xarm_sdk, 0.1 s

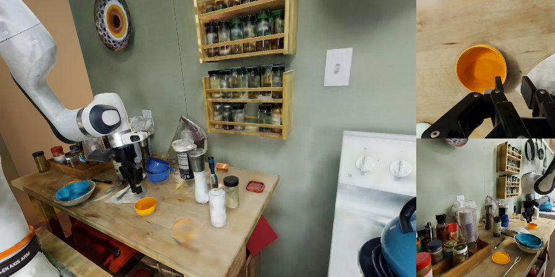R 359 0 69, -4 -20 -98, 16 97 -20, 27. Camera -53 -612 467, 78 54 -32, 54 -84 -9
arm.set_servo_cartesian([358.8, 0.4, 69.2, -168.3, -0.6, 170.3])
arm.set_gripper_position(265)

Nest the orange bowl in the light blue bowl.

arm.set_servo_cartesian([359.5, -0.3, 68.7, -168.1, -0.4, 169.9])
arm.set_gripper_position(268)
